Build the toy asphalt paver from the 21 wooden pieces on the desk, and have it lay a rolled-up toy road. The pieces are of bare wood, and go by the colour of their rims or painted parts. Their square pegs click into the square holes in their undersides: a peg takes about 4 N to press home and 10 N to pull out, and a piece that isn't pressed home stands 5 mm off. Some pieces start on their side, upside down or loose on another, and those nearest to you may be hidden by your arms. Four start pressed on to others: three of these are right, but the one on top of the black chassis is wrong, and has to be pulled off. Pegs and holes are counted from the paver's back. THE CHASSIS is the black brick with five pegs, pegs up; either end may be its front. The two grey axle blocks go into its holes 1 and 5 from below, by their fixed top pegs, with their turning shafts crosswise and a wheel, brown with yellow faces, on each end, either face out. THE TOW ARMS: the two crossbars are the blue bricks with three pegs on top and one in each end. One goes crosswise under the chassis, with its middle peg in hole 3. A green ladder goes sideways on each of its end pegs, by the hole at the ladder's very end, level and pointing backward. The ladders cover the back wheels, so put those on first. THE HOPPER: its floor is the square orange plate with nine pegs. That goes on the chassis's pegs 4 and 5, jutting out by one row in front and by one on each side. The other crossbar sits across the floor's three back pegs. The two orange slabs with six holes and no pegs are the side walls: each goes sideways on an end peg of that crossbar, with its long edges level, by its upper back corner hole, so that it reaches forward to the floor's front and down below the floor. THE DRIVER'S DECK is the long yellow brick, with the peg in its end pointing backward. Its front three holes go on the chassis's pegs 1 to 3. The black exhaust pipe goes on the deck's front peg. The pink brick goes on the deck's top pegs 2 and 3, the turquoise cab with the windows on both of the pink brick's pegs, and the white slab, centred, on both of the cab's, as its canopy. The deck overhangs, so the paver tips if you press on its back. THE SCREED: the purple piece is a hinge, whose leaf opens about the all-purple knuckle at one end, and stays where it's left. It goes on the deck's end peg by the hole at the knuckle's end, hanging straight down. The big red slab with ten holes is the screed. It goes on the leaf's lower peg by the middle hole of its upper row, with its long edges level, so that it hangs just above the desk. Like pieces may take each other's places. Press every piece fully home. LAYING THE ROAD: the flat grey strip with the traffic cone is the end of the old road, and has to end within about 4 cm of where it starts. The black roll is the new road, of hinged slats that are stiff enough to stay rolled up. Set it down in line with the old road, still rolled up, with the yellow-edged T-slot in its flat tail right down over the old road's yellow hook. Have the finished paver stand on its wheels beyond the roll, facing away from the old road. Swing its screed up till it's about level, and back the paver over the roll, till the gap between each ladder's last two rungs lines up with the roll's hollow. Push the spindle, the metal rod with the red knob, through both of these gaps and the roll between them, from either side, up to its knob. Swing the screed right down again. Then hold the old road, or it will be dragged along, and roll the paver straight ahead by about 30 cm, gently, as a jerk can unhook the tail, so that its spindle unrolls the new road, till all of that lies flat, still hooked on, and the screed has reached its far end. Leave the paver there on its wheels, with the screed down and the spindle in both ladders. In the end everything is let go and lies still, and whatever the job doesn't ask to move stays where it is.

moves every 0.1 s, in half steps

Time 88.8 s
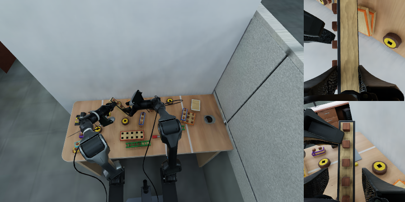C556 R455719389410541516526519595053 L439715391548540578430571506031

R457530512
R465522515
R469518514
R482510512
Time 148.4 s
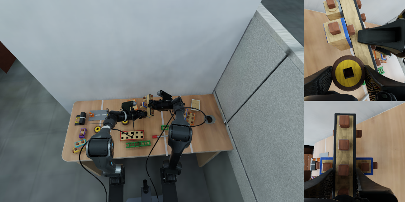C556 R498725395431564535569572506031 L486725380569558543571434474051

hold
hold
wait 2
L500500500500500500528
L500500500500500500528
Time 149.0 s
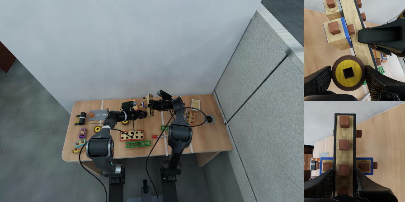C556 R498725395431564535569572507031 L486726380569558543571435474064

L500500500500500500523
R503504501 L499496503
R501504502 L500494504
R501504502 L500494504
L499494503
L499494503
L499494503
L482480492
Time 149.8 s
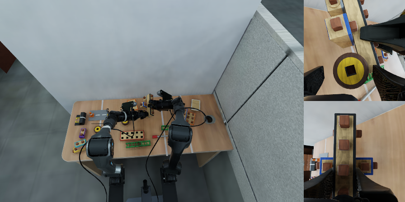C556 R498724395431564535570571507031 L485726379569559542571435474077

L464466481
L425450466490484503500
L394444455479472507500
R504500486511498499490 L365454457460448515500
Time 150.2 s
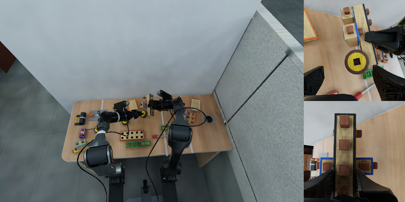C556 R498725395431564535570571507031 L473719375563562546575435486077

R509496475525494496490 L353464464449432519500
R513492452545490491490 L344476469442422523500
R519484439561488487490 L340484469440418524500
R524482430570486487490 L343518467440420524500
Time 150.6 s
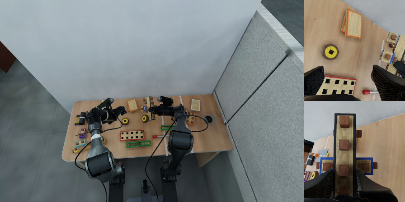C556 R500724387432557545572564528031 L449714371536582545577447536077

R524482430574484485490 L349548468441422521500
R519482442564486488490 L357580471442428518500
R512482450553488492490 L362594472443432517500
R502482470531490499490 L366598475446434518500
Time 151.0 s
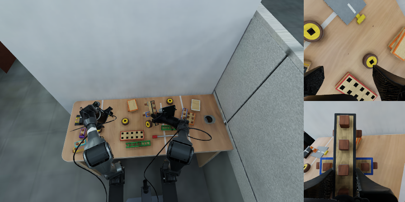C556 R503723378433546558574545550031 L427727366514596524558473577077

R497486481517494502490 L367598477449436519500
R494488489506496503490 L386578482459446517500
R493490490 L404562486468456517500
R493492490 L438532495483474511500
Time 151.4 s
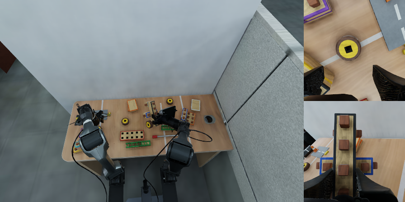C556 R504722377432544559574542553031 L411740362503600502534497594077

R493492490 L463512499493486508500
R493494492 L480500502498494505500
R495496496 L486496503501498506500
L488496502
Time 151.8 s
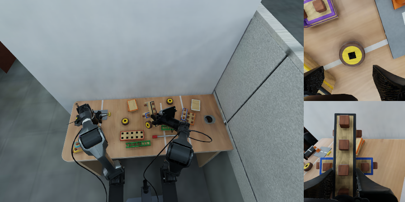C556 R503721376431542559572543554031 L409741362502600500531499595077

L488498502
L489498501
L492498502
L496498502
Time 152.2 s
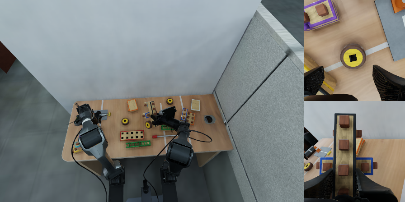C556 R503721376431542559572543554031 L408741362500600500531500595077

hold
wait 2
L499508503500502500500
L500514504500504500500
L500530509500508500500
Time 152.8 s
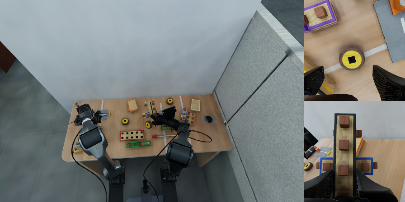C556 R503721376431542559572543554031 L407742363499600501531499595077

L500542509497512499500
L503552505497510499500
L506556499497508499500
L507550496497506499500
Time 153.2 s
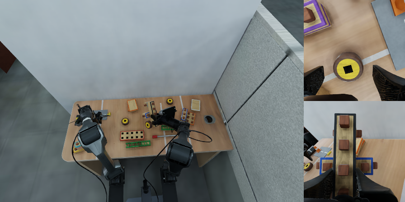C556 R503721376431542559572543554031 L406749365499600502534499594077

L509542495497504499500
L509526495
L509516495
L510510493496504497500
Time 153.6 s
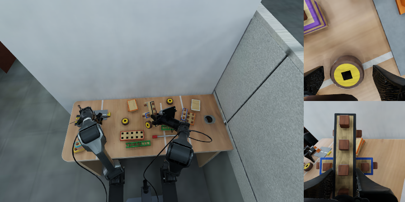C556 R503721376431542559572543554031 L406752365498600502534499594077

L510510493496504497500
L510510493496504497500
L510508493
L508508493
L507504496
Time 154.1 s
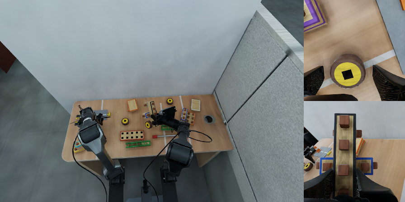C556 R503721376431542559572543554031 L407753365499600501535499594077

L504502498
hold
hold
hold
L502500499500500500460
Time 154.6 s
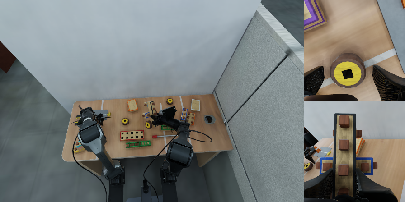C556 R503721376431542559572543554031 L407753364499600501536500593077

L502500499500500500460
L500500500500500500460
L500500500500500500460
L500500500500500500460
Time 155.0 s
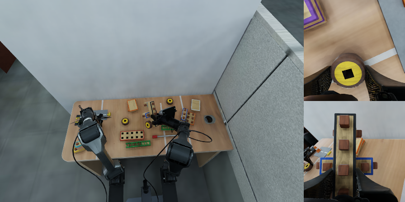C556 R503721376431542559572543554031 L408753364499600500536500593051

L500500500500500500460
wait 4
L500474500
L501448502
L545432524510474485490
L587424546520450471490
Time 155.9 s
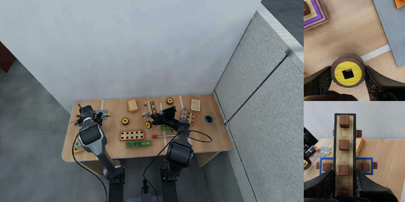C556 R503721376431542559572543554031 L410747366502600502531497595051

L623428563525428454490
L639430568525420445490
L641426567521420438490
L641420562518422436490
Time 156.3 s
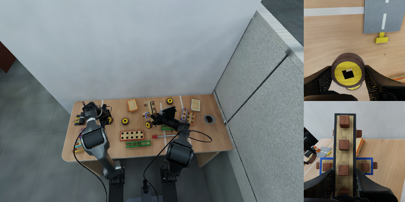C556 R503721376431542559572543554031 L431737376524595521486482597051

L640414552509426429490
L638408548503428426490
L632398542498432421490
L631392536495436419490
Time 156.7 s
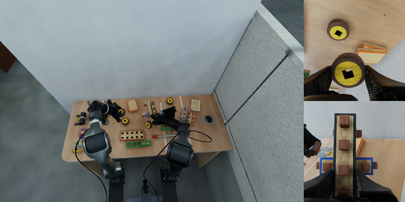C556 R503721376431542559572543554031 L453724384547580538445494583051

L624382528489442413490
L620376524485444410490
L613372520481450406490
L612370517478456405490
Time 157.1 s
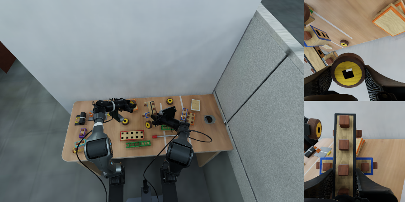C556 R503721376431542559572543554031 L472707388566556549428531562051

L591418526484472433490
L575466534492484464490
L542494527497492486490
L518500517499494494490
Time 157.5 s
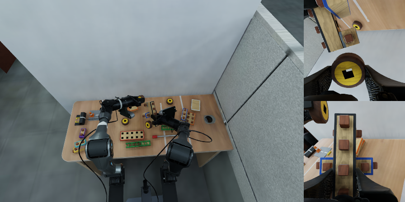C556 R503721376431542559572543554031 L483701392572545553431548554051

L503494510500496496490
L501492506
L502492504
L502492504
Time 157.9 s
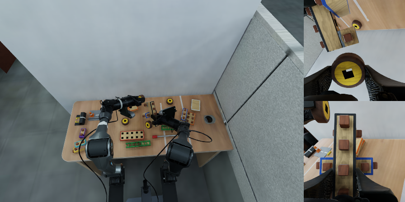C556 R503721376431542559572543554031 L484701392572544554430549553051

L502494504
L502494504
L501496502
hold
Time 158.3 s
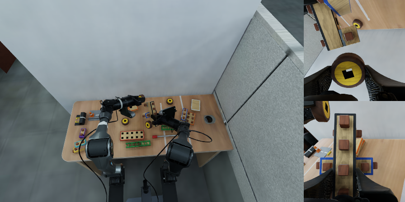C556 R503721376431542559572543554031 L484701392572544554431550552051

hold
hold
L501508493
L500522484
L502534474
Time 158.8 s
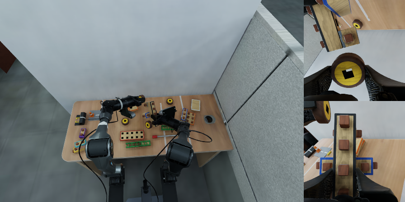C556 R503721376431542559572543554031 L484702392572543554431550552051

L502536470503502501490
L503528471
L502522474
L500518479
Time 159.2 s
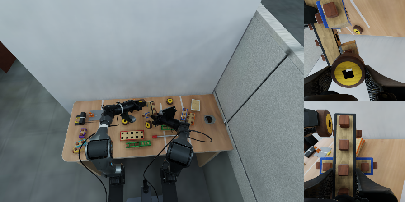C556 R503721376431542559572543554031 L485708388573543554431550553051

L499514482503502501490
L501514486
L505514488
L506516490
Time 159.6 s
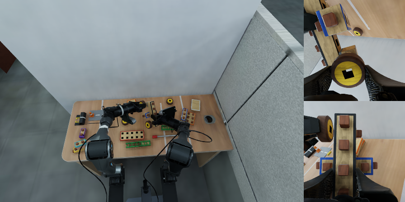C556 R503721376431542559572543554031 L485709387573543554432550553051

L506514490
L504510491
L502508492
L502508492
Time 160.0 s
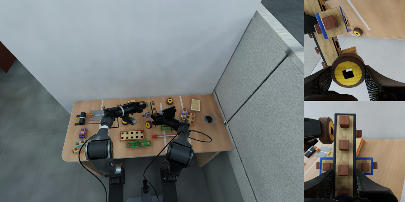C556 R503721376431542559572543554031 L485710386573542554431550553051

L502508492
L502506492
L502504495
L501502497
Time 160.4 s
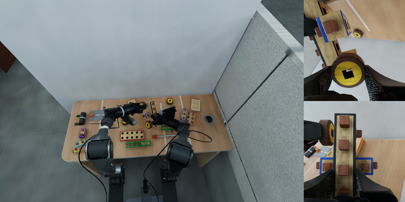C556 R503721376431542559572543554031 L486711386573543554432550553051

hold
hold
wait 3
L499498498502500499490
L503500501
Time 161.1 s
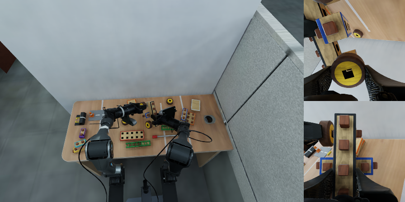C556 R503721376431542559572543554031 L486711386573543554432549554051

L505502502
L507502505
L507504508
L504504507
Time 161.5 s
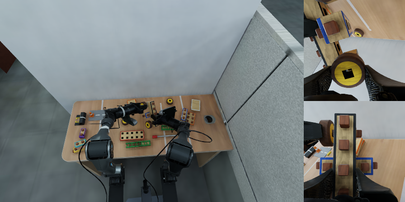C556 R503721376431542559572543554031 L487711386573542554432549555051

L503504505
L500506504
L500506504
L500504504
L500506504
L500504504
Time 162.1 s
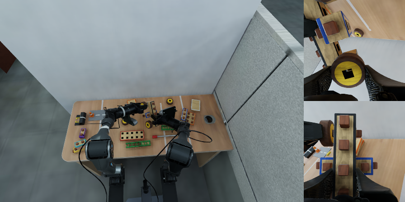C556 R503721376431542559573543553031 L487712386573542554432549554051

L502504504
L501500502
hold
hold
hold
